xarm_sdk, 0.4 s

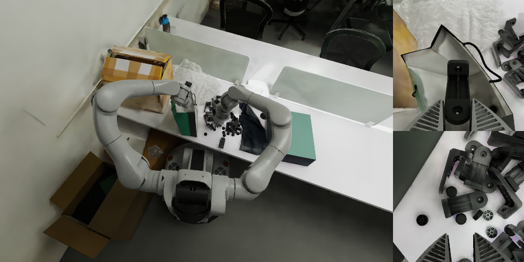R 503 -113 97, 8 8 -99, 60 -80 -2, 31. L 545 114 262, 45 4 -89, -27 -94 -18, 35. Camera -178 -13 1317, 45 3 -89, 9 -100 2
right.set_servo_cartesian([502.9, -112.9, 97.0, -178.8, -6.5, 36.6])
right.set_gripper_position(220)
left.set_servo_cartesian([545.3, 113.6, 262.5, -168.5, -24.7, -21.0])
left.set_gripper_position(245)

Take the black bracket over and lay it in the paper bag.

right.set_servo_cartesian([501.4, -110.2, 75.0, -180.1, -4.9, 36.7])
right.set_gripper_position(226)
left.set_servo_cartesian([558.7, 118.3, 251.3, -168.2, -25.0, -20.7])
left.set_gripper_position(139)
